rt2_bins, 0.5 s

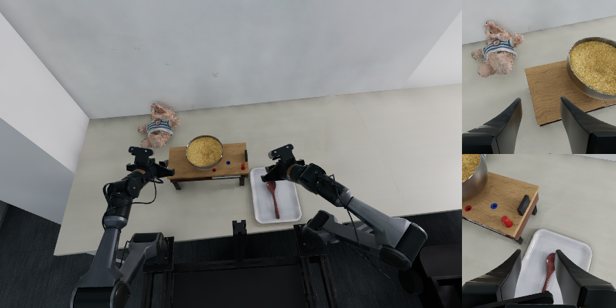R 209 -166 228, 59 29 -76, 34 -93 -9, 39. L 255 246 258, 73 -21 -65, -25 -97 3, 44. Camera -185 5 1000, 52 -2 -86, -9 -100 -3

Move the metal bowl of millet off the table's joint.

0 140 171 122 108 154 124 174 152 106 128 123 153 103 174
